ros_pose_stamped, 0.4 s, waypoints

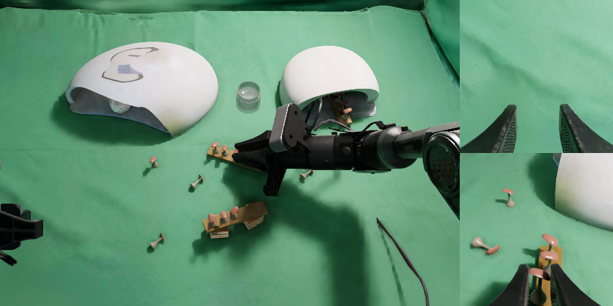R 372 -36 41, 22 90 -38, 97 -25 -2, 15. L 208 282 153, 50 0 -86, -2 -100 0, 30. Camera -1 -13 681, 50 0 -86, -1 -100 0
right_pose: {position: {x: 0.3721, y: -0.0356, z: 0.0408}, orientation: {x: -0.660, y: -0.505, z: -0.433, w: 0.349}}
right_gripper: {position: 0.0147}
left_pose: {position: {x: 0.2085, y: 0.2823, z: 0.1532}, orientation: {x: 0.965, y: -0.009, z: 0.261, w: 0.000}}
left_gripper: {position: 0.0302}

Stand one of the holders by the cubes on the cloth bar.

right_pose: {position: {x: 0.3804, y: -0.0299, z: 0.0337}, orientation: {x: -0.631, y: -0.521, z: -0.446, w: 0.362}}
right_gripper: {position: 0.0109}
left_pose: {position: {x: 0.2082, y: 0.2822, z: 0.1530}, orientation: {x: 0.965, y: -0.009, z: 0.260, w: 0.000}}
left_gripper: {position: 0.0298}
